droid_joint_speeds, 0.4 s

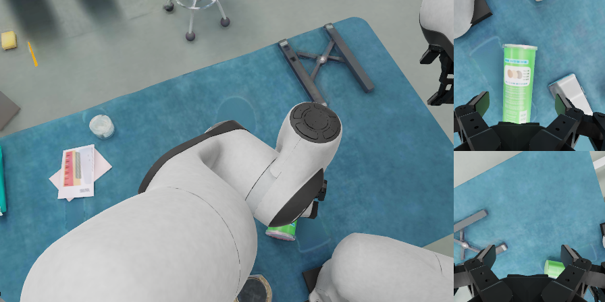R joints -35 -30 2 -145 1 115 31, 321 -461 315, 0 0 -100, -94 34 0, 85. L joints -63 2 2 -142 -5 143 108, 225 -159 145, -6 -1 -100, 48 88 -4, 85. Camera 83 17 891, 35 -11 -93, -29 -96 0

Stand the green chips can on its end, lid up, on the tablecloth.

[0.00, 0.00, 0.00, 0.00, 0.00, 0.00, 0.00, 0.00, -0.04, 0.05, -0.02, 0.03, 0.08, 0.06, -0.05, 0.01]
